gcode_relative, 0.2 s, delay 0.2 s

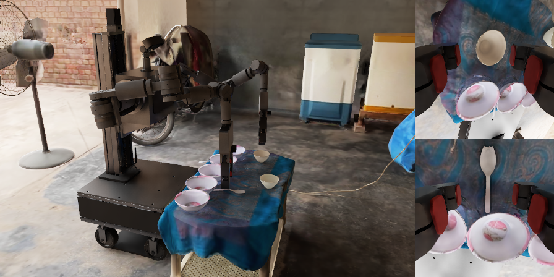R 477 -112 62, 3 1 -100, 16 -99 0, 106. L 550 367 110, 12 -44 -89, 16 -88 46, 106. Camera 941 -1677 878, -32 88 -34, 94 34 0

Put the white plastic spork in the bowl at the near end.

T1 G91 G1 X0.1 Y-0.8 Z-8.1 A0.1 B0.0 C0.0 S67.4
